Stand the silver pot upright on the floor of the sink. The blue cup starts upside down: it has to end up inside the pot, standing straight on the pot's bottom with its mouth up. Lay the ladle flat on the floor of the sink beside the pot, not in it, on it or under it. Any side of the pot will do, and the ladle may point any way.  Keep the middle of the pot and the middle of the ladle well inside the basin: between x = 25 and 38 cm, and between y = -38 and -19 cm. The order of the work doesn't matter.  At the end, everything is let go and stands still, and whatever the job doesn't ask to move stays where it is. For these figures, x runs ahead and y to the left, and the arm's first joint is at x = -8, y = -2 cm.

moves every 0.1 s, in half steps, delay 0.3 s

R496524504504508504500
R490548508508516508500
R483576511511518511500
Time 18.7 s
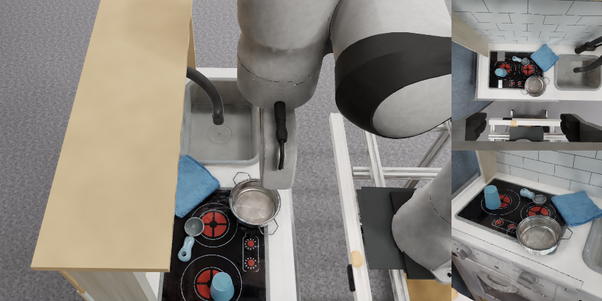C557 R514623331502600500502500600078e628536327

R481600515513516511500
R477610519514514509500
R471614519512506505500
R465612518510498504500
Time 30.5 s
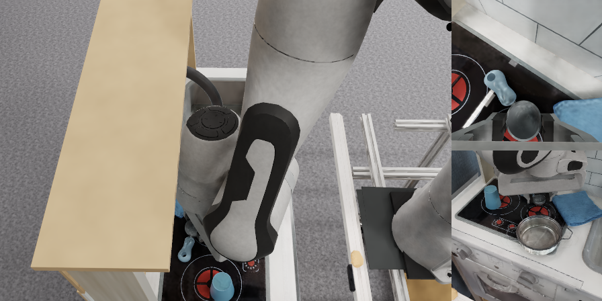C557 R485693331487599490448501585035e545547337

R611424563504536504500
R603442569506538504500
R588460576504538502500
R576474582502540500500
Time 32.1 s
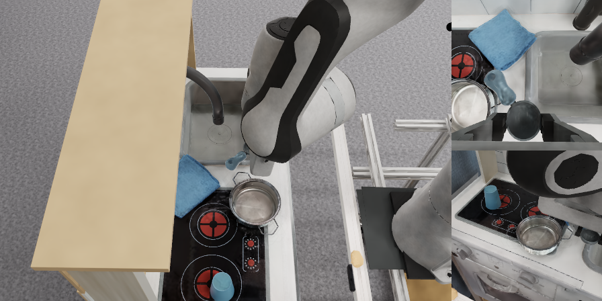C557 R513681371487599495504505600035e567536346

R474552583492506496500
R466564578494502496500
R469556551
R473564529
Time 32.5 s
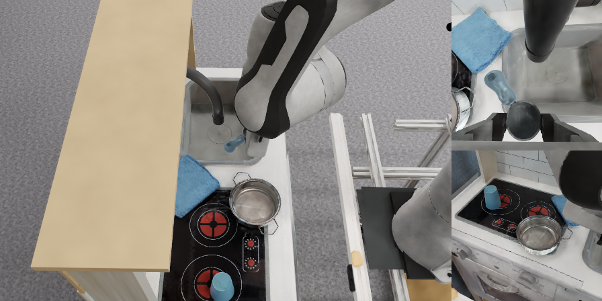C557 R512684382489599494508507599035e565539353

R475568511
R480552503
R484552505
R486548507
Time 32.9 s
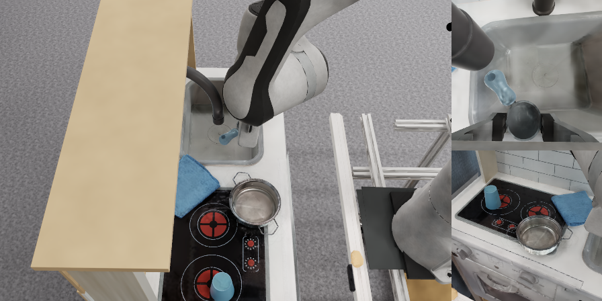C557 R510691388491599492509509599035e560545360

R488538507
R488536507
R488534507
R488528507
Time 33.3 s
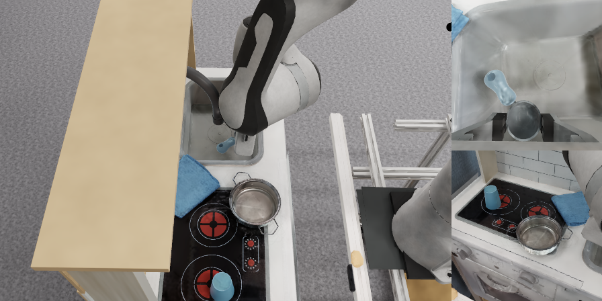C557 R509698388491599491509510599035e555550364

R488526507
R490526508
R490524508
R490524508
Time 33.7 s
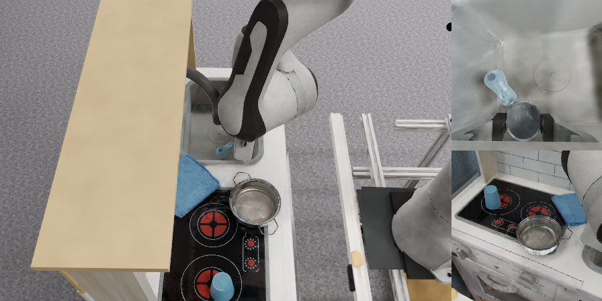C557 R509703388492599491510510599035e552553367

R490524508
R490518510
R492512510
R492508510
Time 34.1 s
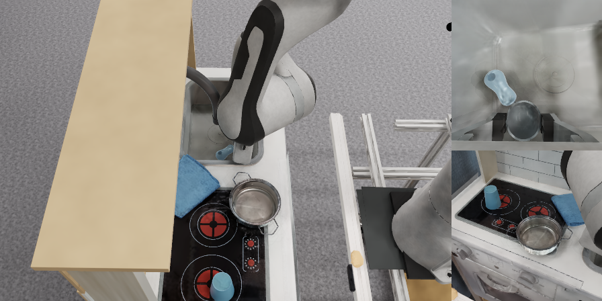C557 R509705388492599491510510599035e551555369

R492504508
R492504508
R494504508
R494504508
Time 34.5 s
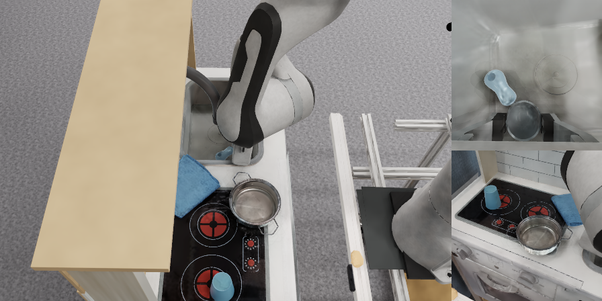C557 R508707388492599491510510599035e550557369

R496504504
R498504502
hold
hold
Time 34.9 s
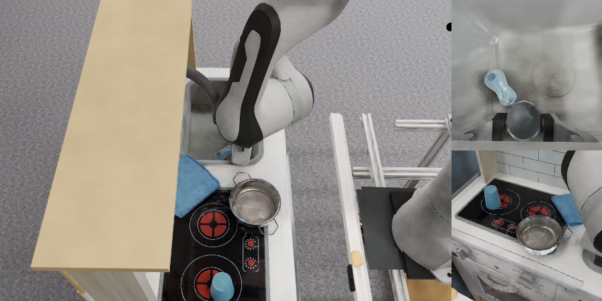C557 R508707389491599492509509599035e550557370

hold
hold
hold
hold
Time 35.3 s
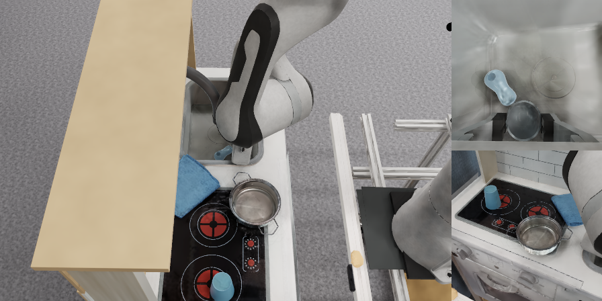C557 R507708389490599492508509599035e550558371

R500498500500502500516
R500498500500502500516
R502498500500502500512
hold
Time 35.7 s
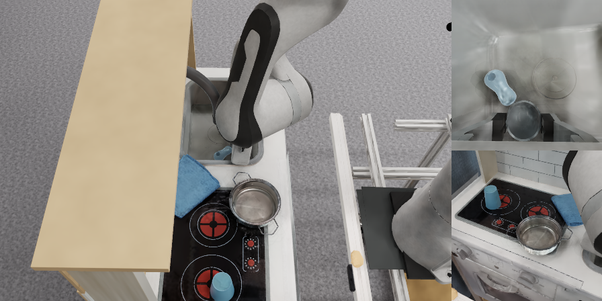C557 R507708389490599492508509599038e550558371

hold
hold
hold
hold
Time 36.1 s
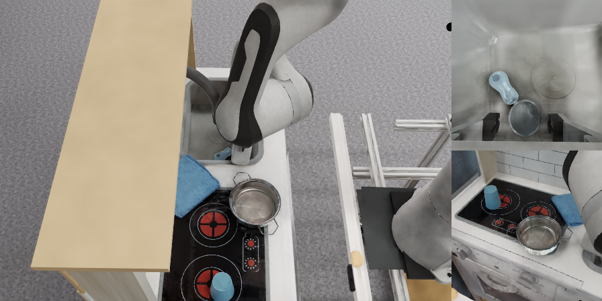C557 R507707389490599492508509599051e551557370

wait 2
R502470498
R504444498
R518412491498494502500
R535386478496486504500
R554394459494470508500
R571410445494458510500
R573434433495452512500
R570454427495450512500
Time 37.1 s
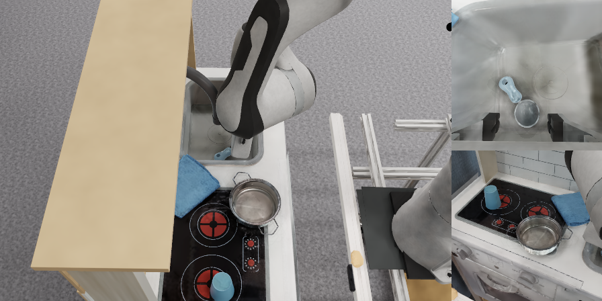C557 R507699388487599491505510599051e556552368

R556464423495448514500
R544470422495448516500
R534472420495448516500
R530476417495448516500
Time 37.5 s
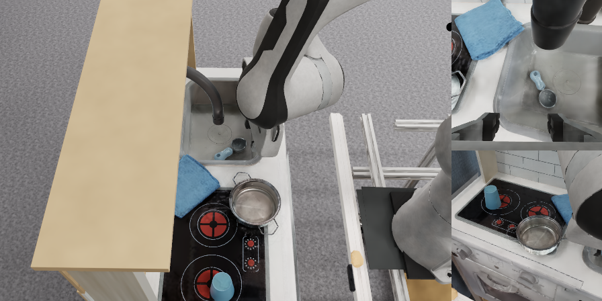C557 R514689379482597484481513597051e570543366

R522480413495448516505
R517484407493448518505
R507486400489448517506
R499488396487448519500
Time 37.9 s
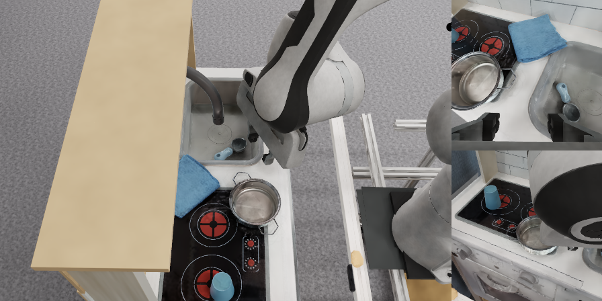C557 R516684367478595476455512589051e580541367

R500494422487462513500
R496496420483462515500
R492494414483460515500
R496496424483464513500
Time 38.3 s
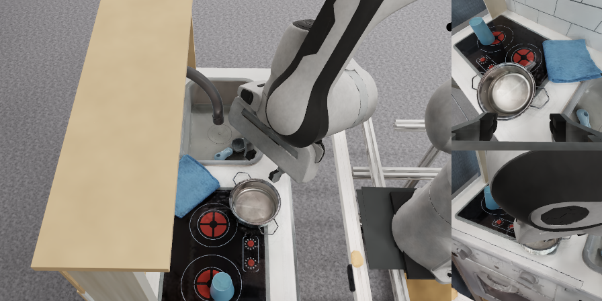C557 R516681353477592468433508574055e585541368

R492494414481464513506
R489494407481460513506
R490496415481464511500
R485496407479462511500
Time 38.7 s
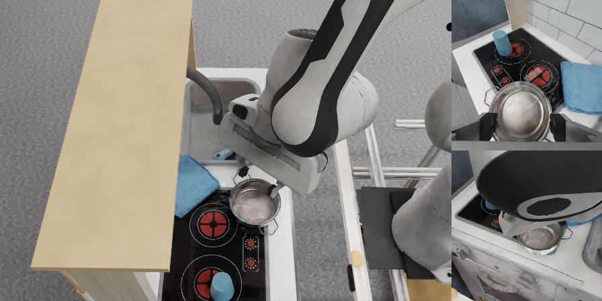C557 R513679344476589461422506562057e586543373

R479496403479460513500
R476496409479462511500
R471498406479464511500e460546544
R469500406477464511500
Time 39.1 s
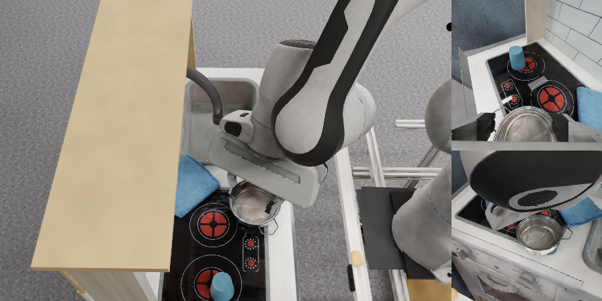C557 R510678335477585453414505550060e585546377

R468502410478464509500
R481506431482472505500
R483510441482476503500
R489514447484480501500
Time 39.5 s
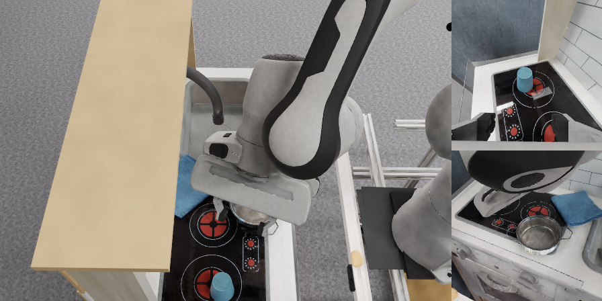C557 R505676322480580444407501536060e580550381

R488516449486480501500
R490516451486482501500
R494516456488484501500
R498516462488484499500
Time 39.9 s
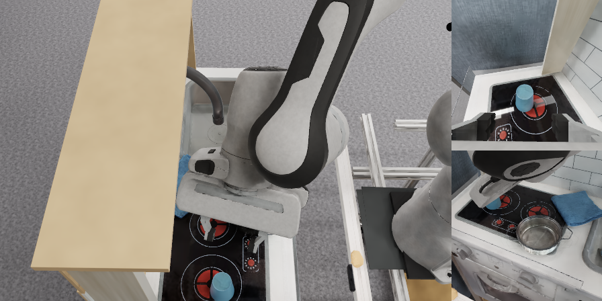C557 R500675314483576438404500526060e574555384

R500516468490486500500
R499516470490486500500
R499516470490486500500
R501516470490486500500
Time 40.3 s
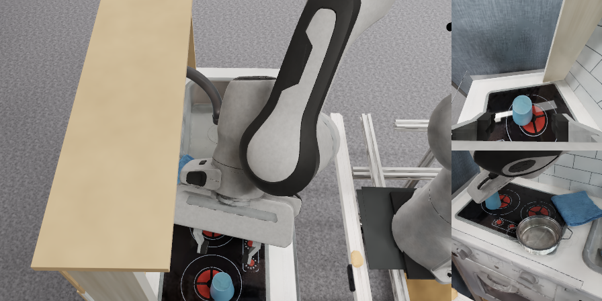C557 R498675310484574435403499522060e571557385

R503514474492486500500
R507514480492488498500
R509514484494490498500
R511516487494490498500
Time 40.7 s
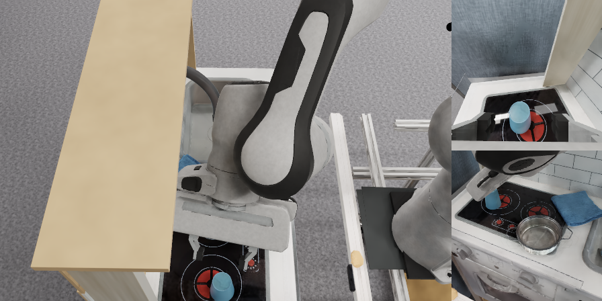C557 R497676308485573433402499520060e569559385

R511516487494490498500
R513516487494490498500
R509512488496492498500
R504508492
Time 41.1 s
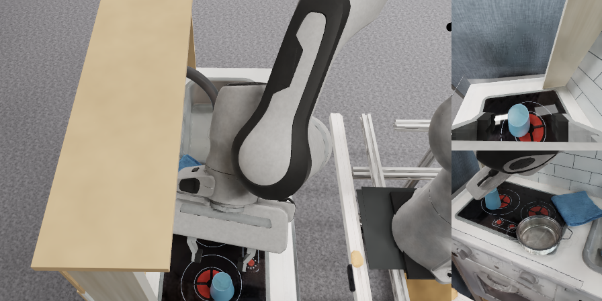C557 R497676307486572432402499519060e568560386

R500502496
R500500498
hold
hold
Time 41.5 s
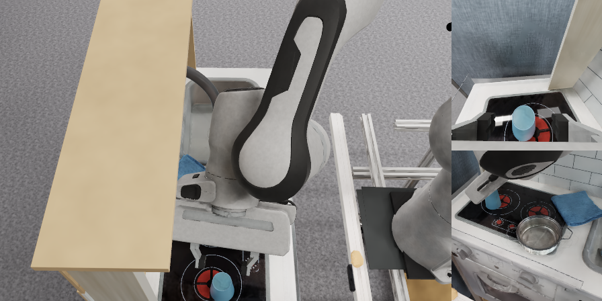C557 R498677305489571431401500516060e567562387

hold
R502512498
R502524494
R500532492
R499536488
R495532486
R493528486
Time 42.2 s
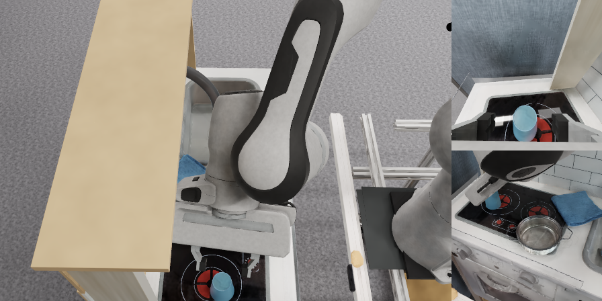C557 R498679305490571431401501515060e566563387

R492520492
R492516494
R492516496
R492512498
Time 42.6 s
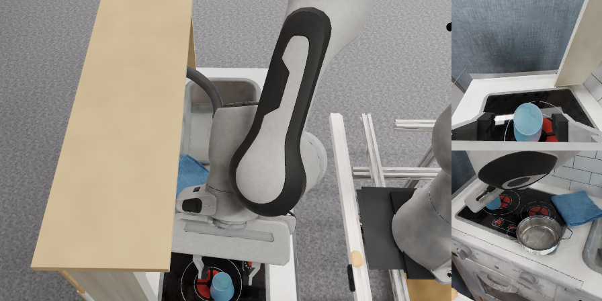C557 R499684303492572431401502514060e561566387

R492512496
R492512494
R492514494
R492514494
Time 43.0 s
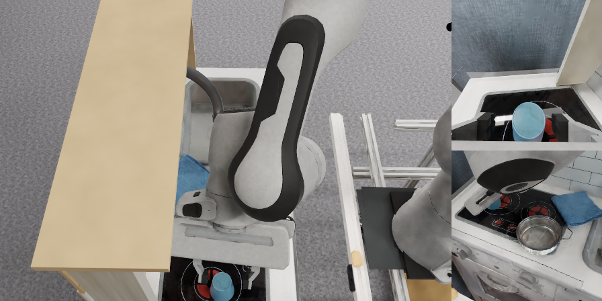C557 R499686302492571430401502514060e559568387

R492510498
R490506500
R490502502500504504500
R492500502500504504500
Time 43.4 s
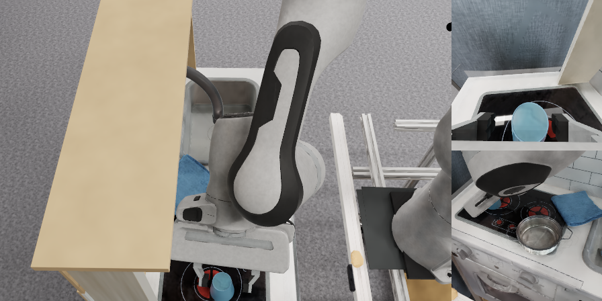C557 R499688301492571431401502514060e557570387

R492500502500504504495
R492500502500504504495
R494500502500504504495
R498500500500502502495
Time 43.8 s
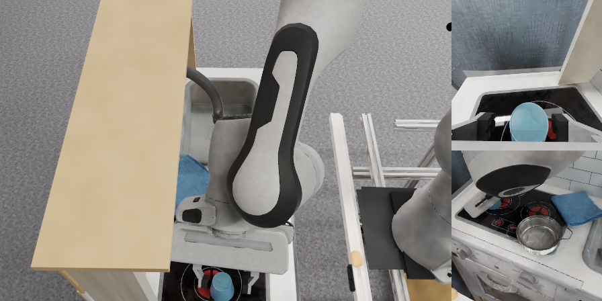C557 R498688301491571430401502514058e557570388

R500500500500502502495
R502500500500500500495
R502500502500500500495
R502500502500500500495
